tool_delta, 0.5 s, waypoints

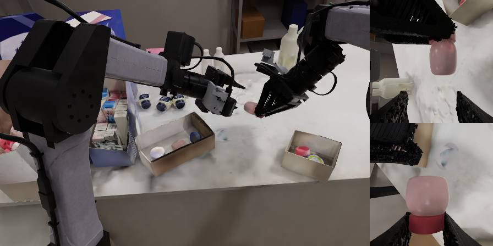R 151 423 461, -63 77 -3, 65 56 51, 34. L 93 411 509, 87 47 14, -39 84 -38, 51. Camera 549, -6 69 72, 100 9 0

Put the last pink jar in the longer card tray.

R501499498499501500488 L501506500499500498499
